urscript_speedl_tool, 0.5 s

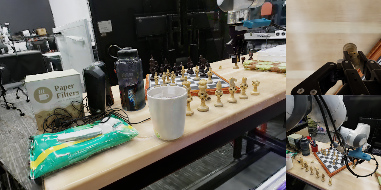R 430 173 898, 1 100 0, -86 1 -51, 20. Camera 266, -3 33 94, 100 9 0

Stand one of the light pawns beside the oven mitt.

speedl(in_tool([-0.029, -0.115, 0.016, 0.00, 0.00, 0.00]), a=5)
rq_move(255)
